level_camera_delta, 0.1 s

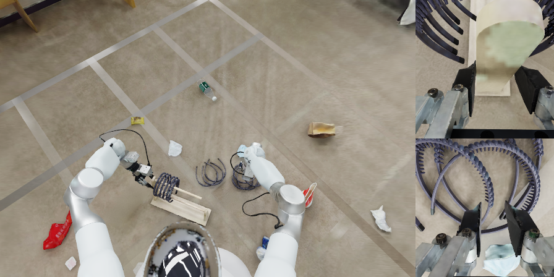R 246 1448 520, -1 100 8, -97 -3 24, 23. L -248 1347 407, 55 76 -35, -37 -16 -92, 38. Camera 1510, 2 89 45, 100 -2 0

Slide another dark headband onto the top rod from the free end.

R504509502500500499499 L500500500500500500462
